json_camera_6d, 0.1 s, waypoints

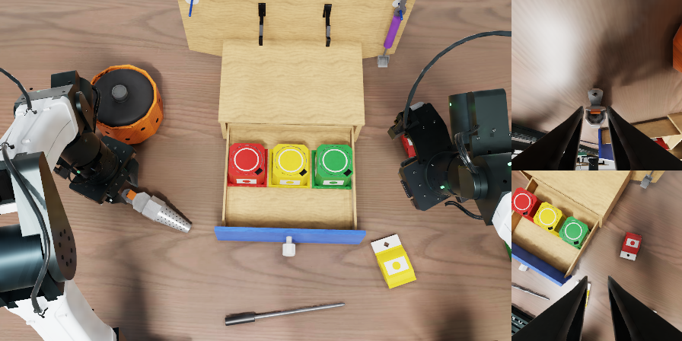R 233 2 808, -20 -2 98, 88 -45 17, 27. L -220 36 920, 25 46 85, 48 -82 31, 33. Camera 915, -2 -35 -94
{"right": {"position": [0.233, 0.002, 0.808], "rotation": [-0.438, -0.892, -0.111, 0.876, -0.451, 0.171], "gripper": 0.027}, "left": {"position": [-0.220, 0.036, 0.920], "rotation": [-0.844, -0.331, 0.423, 0.477, -0.823, 0.307], "gripper": 0.033}}

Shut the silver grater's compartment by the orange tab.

{"right": {"position": [0.233, 0.002, 0.808], "rotation": [-0.446, -0.890, -0.098, 0.873, -0.456, 0.173], "gripper": 0.026}, "left": {"position": [-0.220, 0.036, 0.920], "rotation": [-0.843, -0.338, 0.418, 0.479, -0.826, 0.298], "gripper": 0.030}}
